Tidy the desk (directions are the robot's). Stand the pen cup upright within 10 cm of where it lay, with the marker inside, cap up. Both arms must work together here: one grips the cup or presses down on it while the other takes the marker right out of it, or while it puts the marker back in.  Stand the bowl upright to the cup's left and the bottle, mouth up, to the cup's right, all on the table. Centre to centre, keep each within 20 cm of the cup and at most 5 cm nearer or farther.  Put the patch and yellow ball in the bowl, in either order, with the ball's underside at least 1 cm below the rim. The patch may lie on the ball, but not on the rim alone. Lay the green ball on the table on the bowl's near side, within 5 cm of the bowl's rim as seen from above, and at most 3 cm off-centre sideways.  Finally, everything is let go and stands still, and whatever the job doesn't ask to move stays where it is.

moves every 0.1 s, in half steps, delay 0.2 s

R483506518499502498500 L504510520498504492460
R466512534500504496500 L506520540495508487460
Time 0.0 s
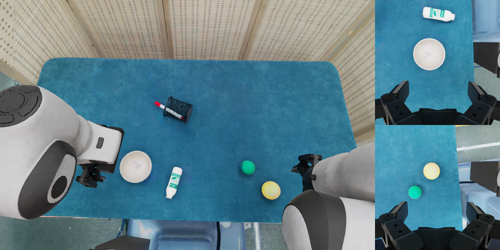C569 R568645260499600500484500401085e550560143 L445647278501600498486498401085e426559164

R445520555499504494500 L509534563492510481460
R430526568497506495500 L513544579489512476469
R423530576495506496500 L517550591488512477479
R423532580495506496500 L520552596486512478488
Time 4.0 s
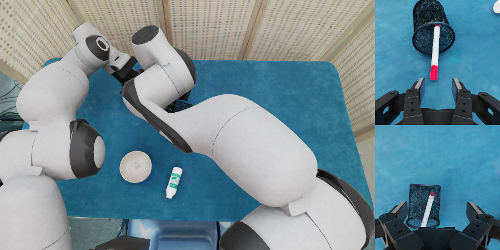C569 R489680337520598493469500405085e535585241 L456705360558573463448498415040e428609275

R473546542498506492500 L506498506498502492500
R479542536498506492500 L504504507499502494500
R483536532498504492500 L501506506
R486530528501504493500 L501504506
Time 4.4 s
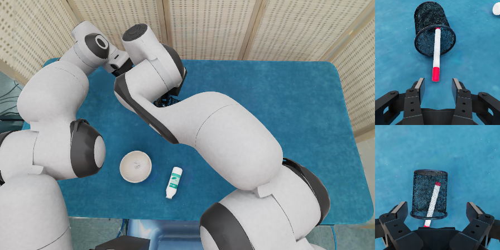C569 R484686342521597492467499405085e530596247 L456704360559571462447499415040e427611275

R487526523501504493500
R490522519501504493500
R493520517499504494500 L502496499
R493520517499504494500 L501496497
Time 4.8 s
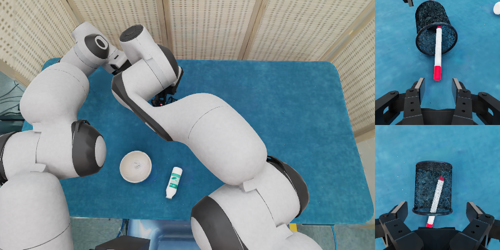C569 R482690345522597491467499406085e527603249 L456705361560570462447500415040e427613276

R494520515500502496500 L500498496
R497516511 L500498496
R499512507 L500498496
R503506505 L500498496
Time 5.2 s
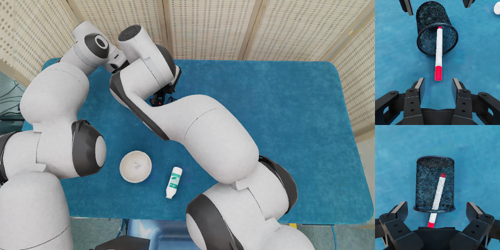C569 R480692347522597491466499406085e525607250 L456705362560570462447500415040e427613276

R505504504 L500498496
R504504503501502493500 L500498496
R504504503501500493500 L500498496
R501506502 L500498496
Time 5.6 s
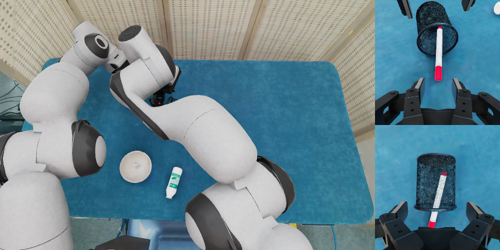C569 R480692347523597491465499406085e524609251 L456705362560570462447500415040e427613276

R499506503 L500498496
L500498496
hold
hold
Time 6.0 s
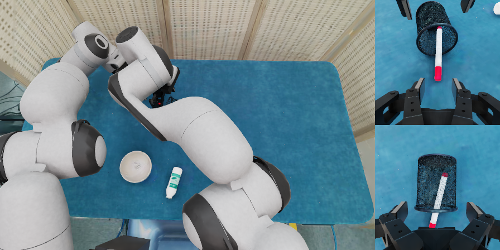C569 R480693347525596491466500406085e523610251 L456705361560570462447500415040e427613276

hold
hold
L499504503
L499504503
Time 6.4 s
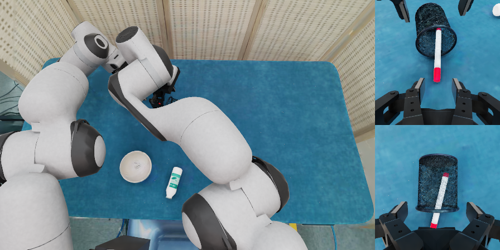C569 R481693348525596491465501406085e523611251 L456704361560570462447500415040e427612276

L497504504
L497504504
L497504504
R508516493498502501500 L512508498
R516532491 L527512492501504502500
R520548491 L527510490
R521558493 L520504491
R519562494 L524522485
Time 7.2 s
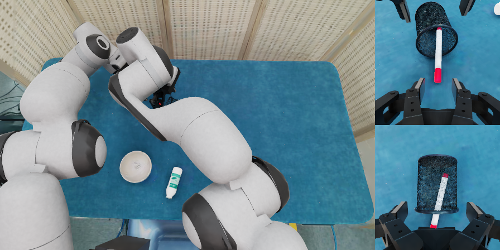C569 R482695347526596490465500406085e524611251 L459705360559571462446500416040e428612276

R518562495 L531542477
R513544495 L527538479
R512538496 L529536478
R512536496 L529528482
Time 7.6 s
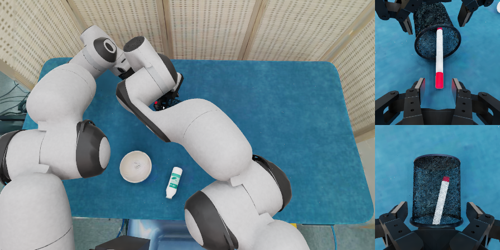C569 R484703346526596489464499407085e525612252 L462710358558571461445499417040e430612276

R510534497 L523520488
R511534499 L519512490
R509528500 L515504494
R507522501 L512498496
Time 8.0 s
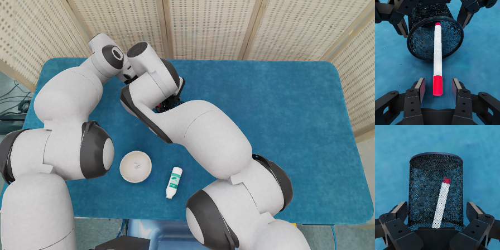C569 R485707345526596489464499407085e525612252 L465715356557572461444499417040e432612276

R505514502 L509496500
R505510502 L509496500
R504506503 L509496500
R504506503 L510496501
